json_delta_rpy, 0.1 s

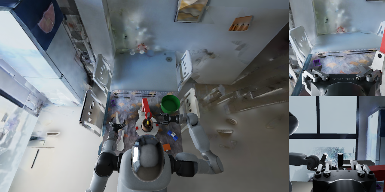R 333 -58 349, -2 100 0, 100 2 0, 51. L 414 239 143, 94 -11 -32, -12 -99 -1, 102. Camera -87 26 1425, 50 -1 -87, 3 -100 2

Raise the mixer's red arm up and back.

{"right": {"position": {"x": 0.6, "y": 9.7, "z": -0.7}, "rotation": {"roll": -0.1, "pitch": 0.0, "yaw": -0.2}, "grip": 0.49}}
